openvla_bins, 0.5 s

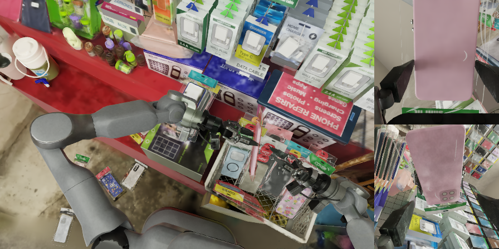R 275 92 833, -84 -54 -3, -14 28 -95, 88. L 223 50 832, 93 35 -8, 19 -28 94, 82. Camera 1392, 0 -32 -95

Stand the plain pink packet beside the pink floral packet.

118 112 118 123 159 82 255 112 135 134 146 136 157 116
